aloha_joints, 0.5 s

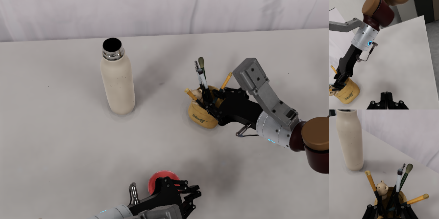R joints 54 40 -70 -80 53 13 4, 611 -83 107, 71 55 -44, 65 -75 11, 21. L joints -16 49 42 -112 -13 4 -27, 400 -17 130, 40 -85 -34, -86 -22 -46, 4. Camera 168 60 782, 53 -5 -85, -9 -100 0
[-0.278, 0.850, 0.726, -1.955, -0.227, 0.073, -0.465, 0.06, 0.941, 0.691, -1.223, -1.399, 0.928, 0.229, 0.062, 0.30]

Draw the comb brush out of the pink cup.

[-0.321, 0.866, 0.687, -2.110, -0.286, 0.244, -0.471, 0.00, 0.912, 0.807, -1.186, -1.542, 1.005, 0.252, 0.043, 0.31]
